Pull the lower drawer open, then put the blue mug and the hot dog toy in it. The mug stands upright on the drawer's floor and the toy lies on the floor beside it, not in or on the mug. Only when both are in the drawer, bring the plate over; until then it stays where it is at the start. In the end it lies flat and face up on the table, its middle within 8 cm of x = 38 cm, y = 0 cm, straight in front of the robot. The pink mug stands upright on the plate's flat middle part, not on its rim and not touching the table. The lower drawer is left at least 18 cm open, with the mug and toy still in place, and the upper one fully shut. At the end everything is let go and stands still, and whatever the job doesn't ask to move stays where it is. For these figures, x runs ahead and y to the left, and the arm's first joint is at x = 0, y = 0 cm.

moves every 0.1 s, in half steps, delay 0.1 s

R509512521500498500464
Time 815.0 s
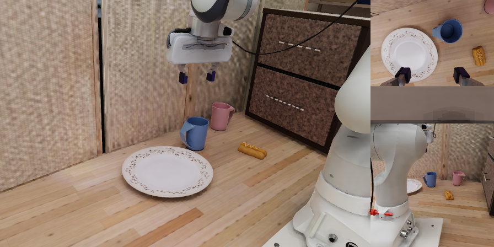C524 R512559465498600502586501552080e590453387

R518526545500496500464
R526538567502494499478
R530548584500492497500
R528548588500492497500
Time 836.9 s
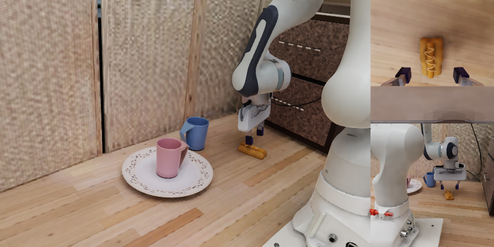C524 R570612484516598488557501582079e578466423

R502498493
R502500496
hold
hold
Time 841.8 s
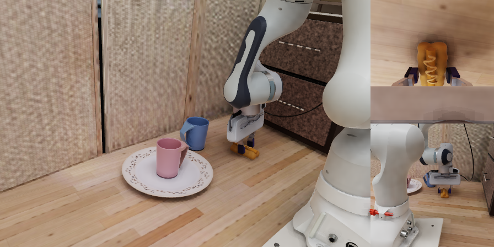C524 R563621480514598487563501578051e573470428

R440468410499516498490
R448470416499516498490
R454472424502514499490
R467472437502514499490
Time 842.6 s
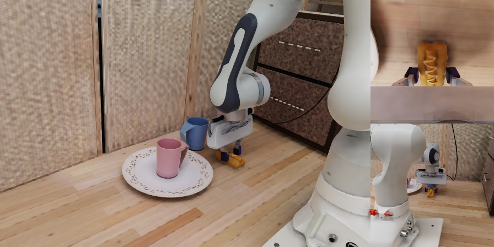C524 R547621464513598484570502571051e568468422

R497502474502506499490
R498506478
R499510480
R500512484
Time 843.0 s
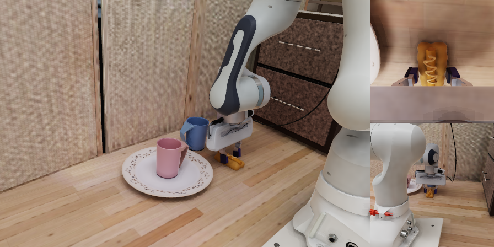C524 R547622463513598484571502570051e567468422

R500514484
R500514484
R500514484
R500514484
R500514484
R500514484
R500514484
R500514484
R500514484
R500514484
R500514484
R500514484
R500514484
R500514484
R500514484502504499530
R500514484502504499530
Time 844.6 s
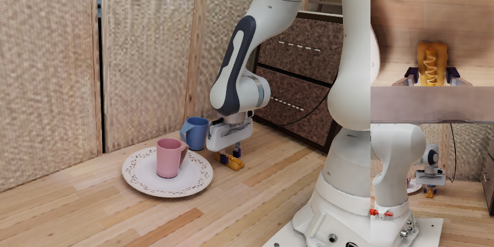C524 R547623463513598484571502570053e567469422

R500512484502504499524
R501506486502504499506
R500496490
R498492491
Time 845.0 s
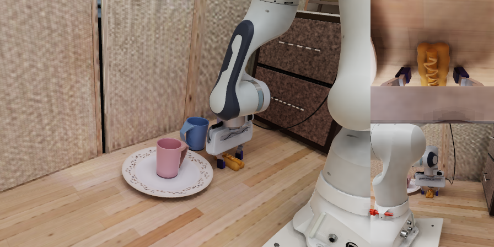C524 R547625462513598484572502569079e565470424

R499492493
R500462497
R503432503
R516394520508500494460
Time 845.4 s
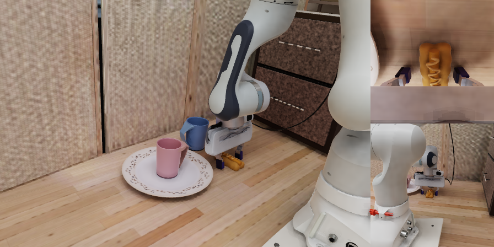C524 R546625461513598485572501569079e566469423

R532364536513500487460
R550370549521498478471
R564390554527498473490
R560426542524498475500
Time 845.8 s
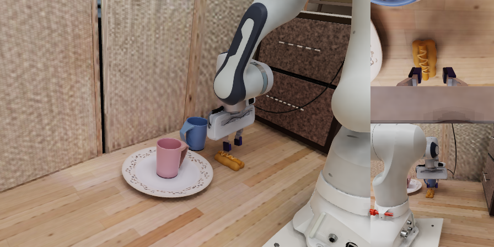C524 R549611468518598492573492568038e571463414

R564444544525498474500
R567452551527498470500
R560458549524498473500
R562450558527498470500
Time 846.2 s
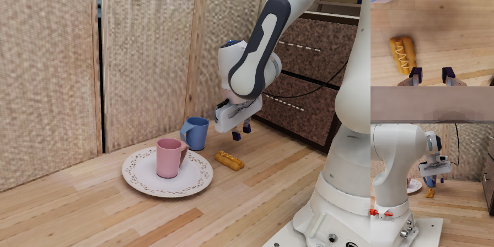C524 R556604474529595504571475566037e576460410

R565442571530498468500
R558444566527498470500
R561440572529498469500
R567436577532496466500
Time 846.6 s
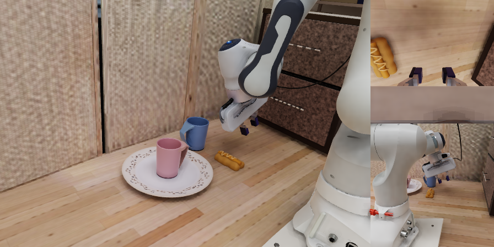C524 R563601479539591514568461562037e578459409

R559442570530498470500
R563438575533498468500
R567436580535498467500
R561440572532498469500
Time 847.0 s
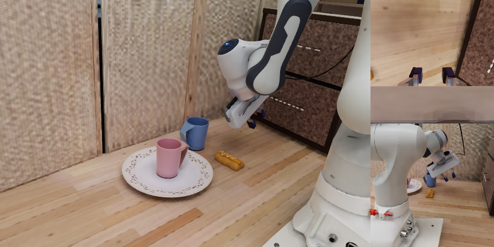C524 R571595487551582526561444556037e579459409

R564444576533498468500
R571446581538496464500
R562454573532496469500
R566464578534498465500
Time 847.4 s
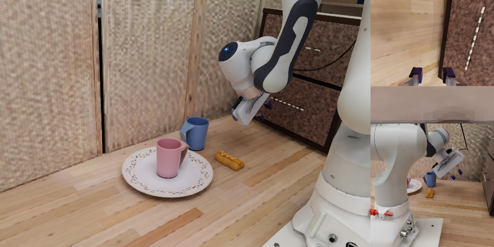C524 R578590495561570537553430547037e579459409

R571474584537498463500
R560480577532498466500
R559492576530496468500
R555496574529496469500
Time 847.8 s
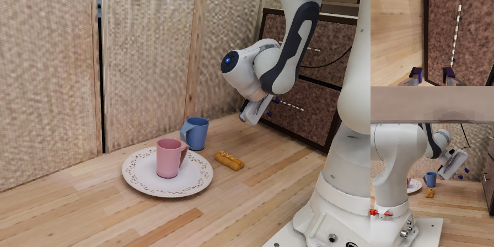C524 R586588501568558545544418537037e576461412

R555496571529496469500
R550496568526496471500
R537490558520496476500
R531488554518494481500
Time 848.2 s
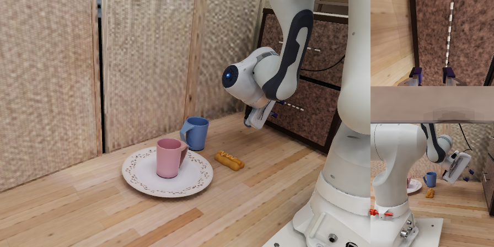C524 R593590505574546549536411529037e571464417

R529486551516494482500
R529484549516494482500
R529486549516494482500
R528486547516494482500
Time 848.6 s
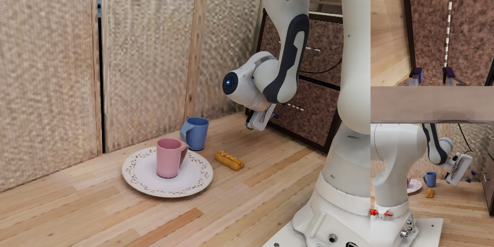C524 R595591507575542551533409526037e568467420

R528488547516494482500
R527486545516494482500
R522484544513494484500
R517482540513494487500
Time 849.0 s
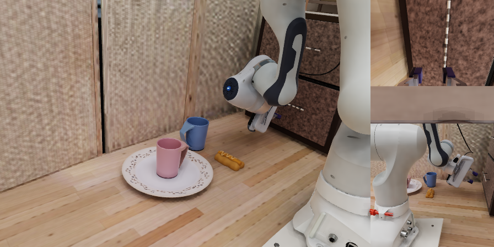C524 R597592509577537552530407522037e566469422

R516480539510494490500
R515478537510494490500
R513478536510494490500
R513478536508494488500
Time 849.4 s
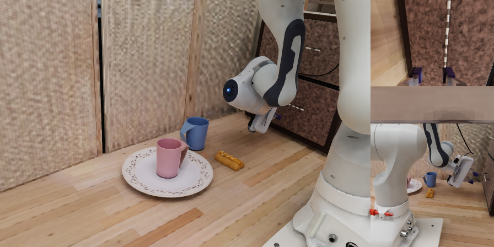C524 R598592510577536552529407521037e565470423

R511484530507494492500
R508492519503496495500
R503498510
hold
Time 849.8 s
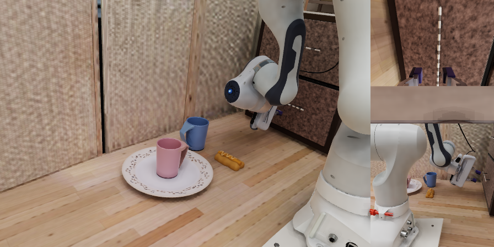C524 R599590514577531556525405519037e565470424

hold
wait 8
R511498507
R523498515
R533498522
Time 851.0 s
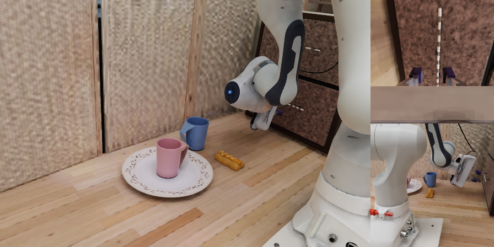C524 R599590515577530556524405519037e565471424

R537498527
R535502528
R525506521
R518508519
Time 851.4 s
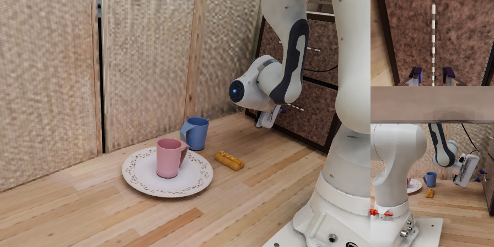C524 R604588517578529556523404518037e566471425

R517510517
R518510519
R519510521
R522510521
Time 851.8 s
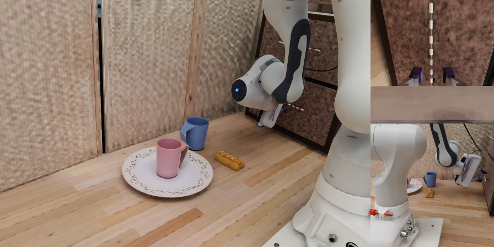C524 R606588519578529556523404518037e567471426

R517510517
R514510514
R509510511
R505508509
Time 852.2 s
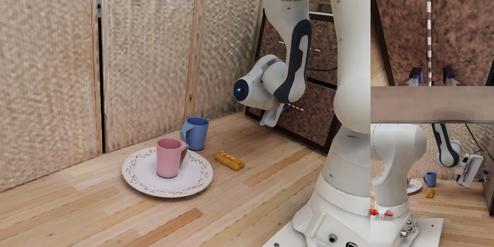C524 R607588520578529556523404518037e567472427

R505508509
R506508508
R506508508
R504506505500500500463
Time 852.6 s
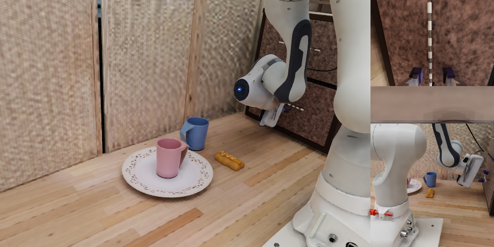C524 R608589521577530556524405518037e567472427

R503504503500500500463
R498502501500500500478
hold
R500496500502500499495
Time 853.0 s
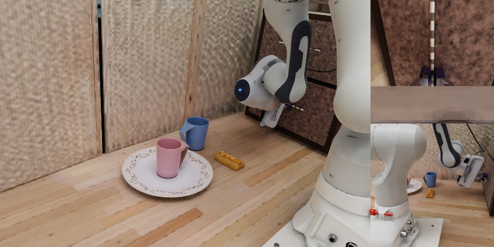C524 R608590521577531556524405519006e566473428

R500496500502500499495
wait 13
R488498492
R478500482
R454500462
R432500444
R428500443
R411500428
R399500420
R404500423
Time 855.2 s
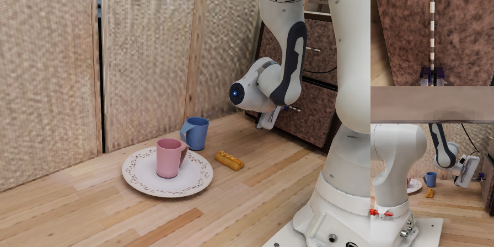C524 R603590517578528556522404517006e564472426

R398500418497500505495
R394500416497500505495
R404500423495500507495
R399500420495500507495
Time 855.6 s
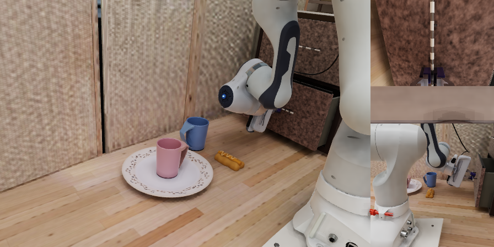C524 R594590509578527556521404516006e562470422

R398500418495500507495
R406500425495500507495
R400500421495500507495
R401500423495498507495
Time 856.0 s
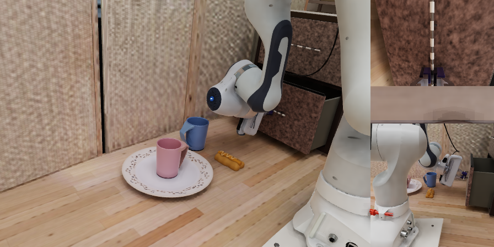C524 R584589502578527556521404516006e560469418

R408500428495498507495
R413502431495498507495
R421502438495498507495
R428502443495500507495
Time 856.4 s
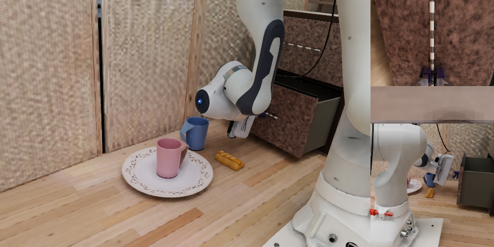C524 R575589495578526556521404516006e558469415

R436502449495500507495
R441502455493500508495
R451502462493500508495
R465502472493500508495
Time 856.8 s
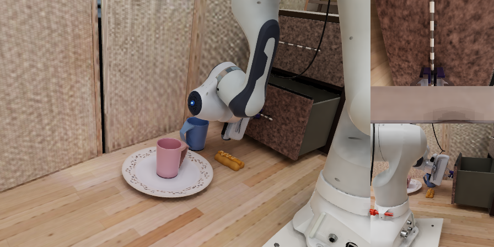C524 R570589491578526556521404516006e557468413

R474502480493500508495
R480502485493500508495
R484502490493500508495
R488502492493500508495
R488502492493500508495
R488502492493500508495
R488502492493500508495
R488502492493500508495
R488502492493500508495
R488502492493500508495
R488502492493500508495
R488502492493500508495
R488502492493500508495
R488502492493500508495
R488502492493500508495
R488502492493500508495
R488502492493500508495
R488502492493500508525
R488502492493500508525
R490498490494500505518
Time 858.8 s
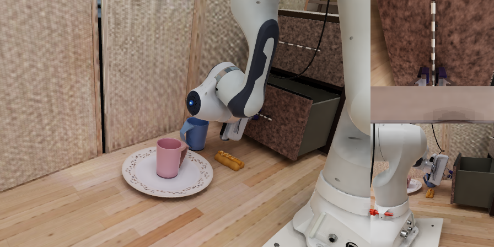C524 R569590490577528557523404517019e557468413

R500492490
R504490489
R504490489
R506490488
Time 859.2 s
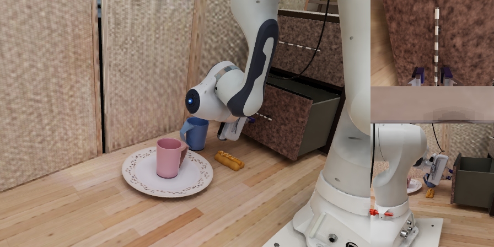C524 R567591491576530557524405518029e557468412

R483490470
R459490453498502501500
R456492456
R457472460488500510500
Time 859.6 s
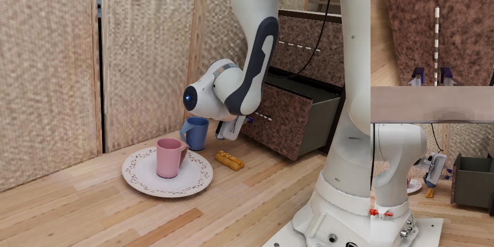C524 R566590489577532555526405519029e558467411

R468454467477500519500
R475452469466500528500
R479456468461498537500
R485476463459498541540
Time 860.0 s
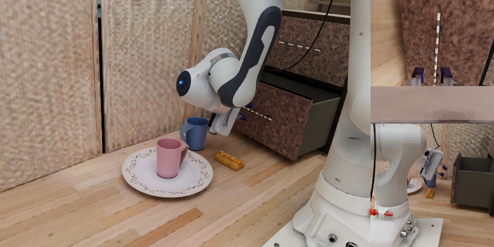C524 R559587484575541552531409528029e563463407

R489498460459500541540
R489522458459500538536
R485538456458500537517
R482554455459500536506
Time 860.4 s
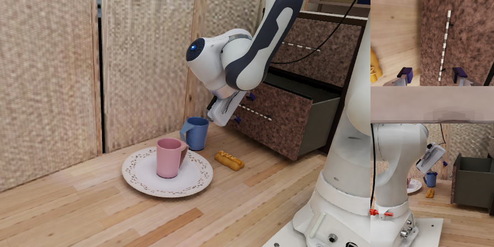C524 R555584478561569539550428549076e578457401

R480564457459500536500
R480570457459502536500
R482572458458502534500
R483576460458502534500
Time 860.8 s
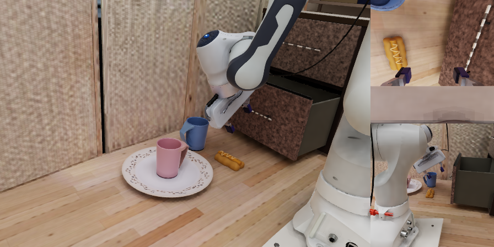C524 R551591472547585525560449561079e580456401

R485578466461502531500
R492568478472502520500
R495566484475502517500
R493564485477502513500
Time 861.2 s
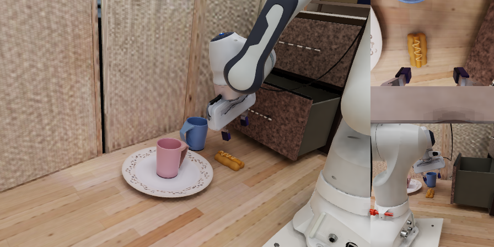C524 R548599466529596505568476569079e579457403

R492562483477500513500
R494560487480500511500
R498550491487502506500
R501546494488502504500
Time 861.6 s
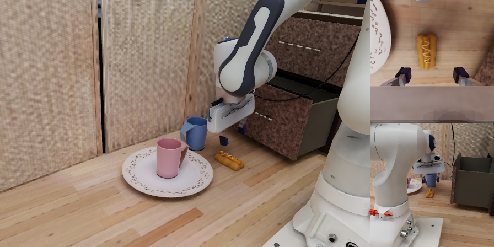C524 R546603464521598496569488572079e576459406

R500544497488502504500
R500544497487502506500
R500546500487502506500
R500548500487502506500
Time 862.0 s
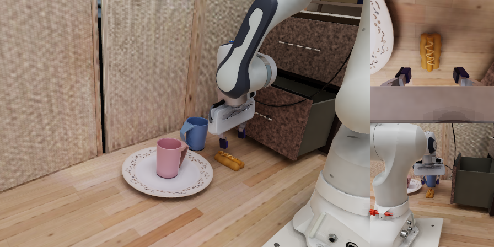C524 R546607463516598491569496572079e575460408

R498544501490502503500
R498538504493502501500
R495534504495502497500
R495530504
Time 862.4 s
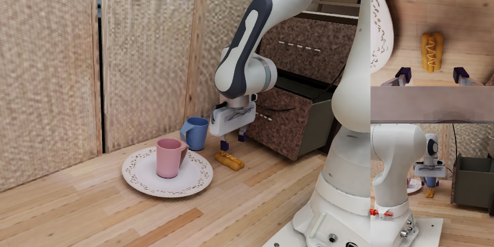C524 R547609463513598488569500573079e574460410

R495528504
R495528504
R497528503496504498500
R498524501
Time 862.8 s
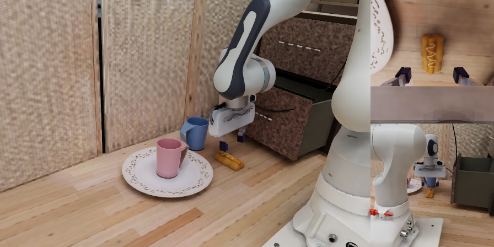C524 R546610463513598487569500572079e573461412

R501516502
R501506502
hold
R502492499
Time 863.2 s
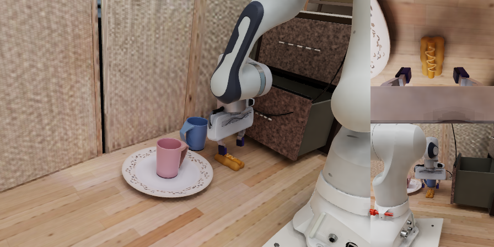C524 R546613463514598485570501571079e571463415

R500492497
R500492497
R502492496
R502492496
R502492496
R502492496
R502492496
R503494495
R505496493
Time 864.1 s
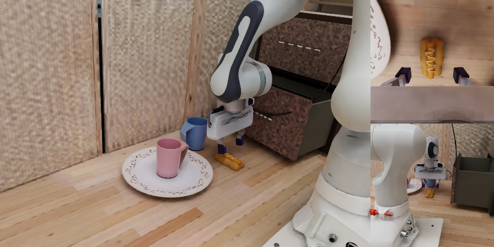C524 R546613464513598486570501572079e571463414

R503498495
R502500496
hold
hold
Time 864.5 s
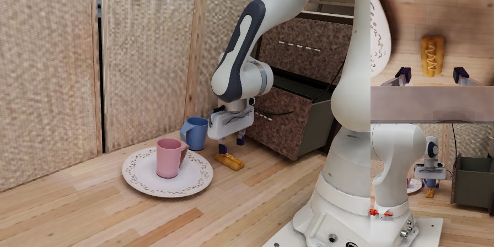C524 R546612463513598486570501571079e572463414

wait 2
R500516500
R500532500
R500546500
R500554503
R498558504
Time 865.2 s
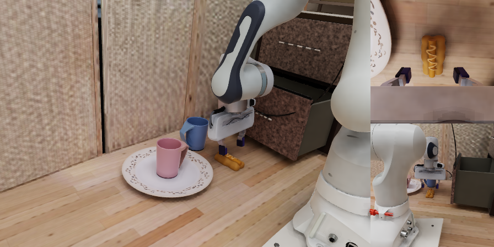C524 R546613462513598486570501571079e571463414

R499550506
R496546508
R496542511
R494540512
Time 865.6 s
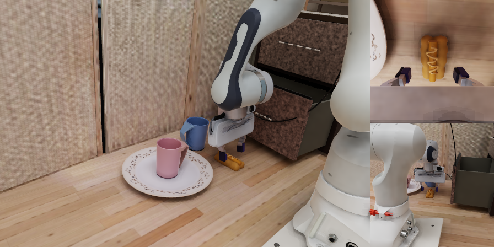C524 R547618461513598485570501571079e569465417

R493542513
R494542515
R493540516
R493534516
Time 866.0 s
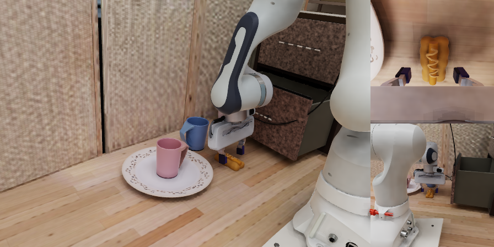C524 R547620461513598486570501571079e567466419

R493530513
R493526513
R493524513
R493524513500500497460
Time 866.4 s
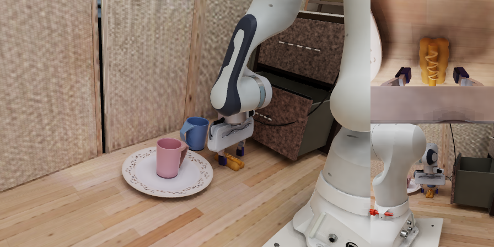C524 R547621461513598485570501571079e567467420

R494522512500500497460
R496518508499500498460
R498514504499500498460
R500514503499500498460
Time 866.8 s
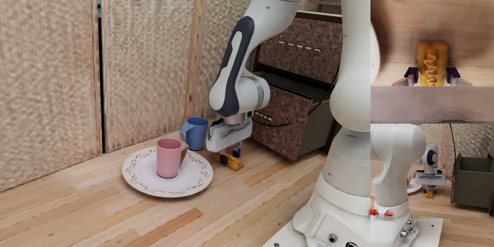C524 R546623463513598486570501571052e566469421

R500514503499500498460
R500514503
R500514503
R500514503
R500514503
R500514503
R500514503
R500514503
R500514503
R500514503
R500514503
R500514503
R500514503
R500514503
R498482504
R498452504499498498490
R494406515498484501490
R492360522498472504490
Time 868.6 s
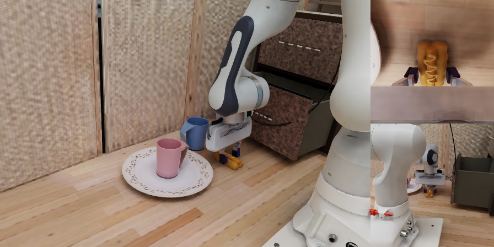C524 R546622463513598486570501572052e567468420

R493324529499460506490
R502352519501468504490
R508352519503464503490
R512354521503458503490
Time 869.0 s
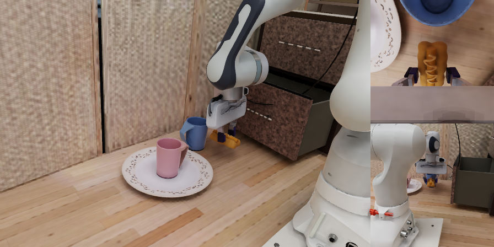C524 R542606468511598486559505580052e574461412

R511346527501452504490
R509332534501448504490
R507324538503448503490
R514326540504446505490
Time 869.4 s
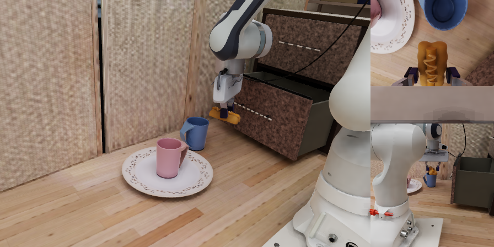C524 R539584473508599488537509592052e584456400

R520332543504446505490
R542354551503446503490
R559374557503446503490
R578408561503452500490
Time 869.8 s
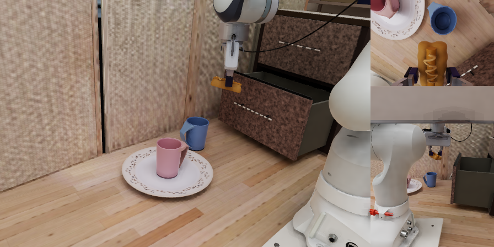C524 R538563479504599490513509599051e591454392

R589436562502456499490
R588454555502462496490
R591470552502464496490
R594480553502466496490
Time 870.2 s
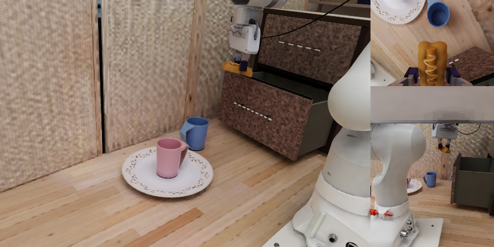C524 R548552490500600492486508599051e594454392

R598488554501468494490
R582492544499476493490
R579494547499476493490
R580496551498474494490
